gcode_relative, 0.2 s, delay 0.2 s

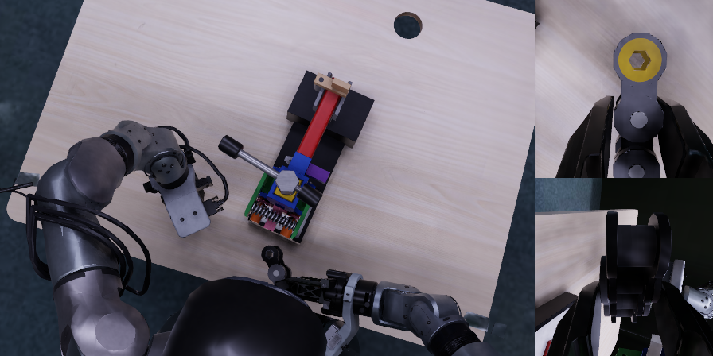R 131 -12 109, -13 92 -37, -13 35 93, 31. L 199 170 42, -25 -22 -94, -67 74 1, 26. Camera 112 11 1082, 16 5 -99, 32 -95 0

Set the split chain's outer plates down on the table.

T1 G91 G1 X14.8 Y-18.2 Z-3.5 A-7.1 B-3.5 C-0.3 S0.0
T2 G91 G1 X0.2 Y0.2 Z-4.6 A0.1 B-0.1 C0.1 S0.0
